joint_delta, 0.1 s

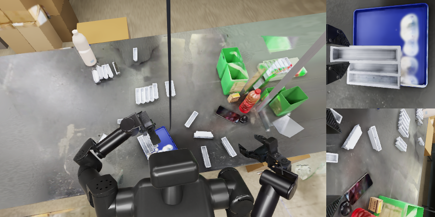R joints 34 -9 -60 -139 -5 41 74, 272 -446 236, 76 29 -58, 38 -92 3, 103. L joints -47 36 -61 -105 -43 -10 -94, 412 101 109, 12 4 -99, -39 92 -1, 28. Camera -26 19 1268, 46 -2 -89, -9 -100 -2

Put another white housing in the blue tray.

L511495483522476496524472
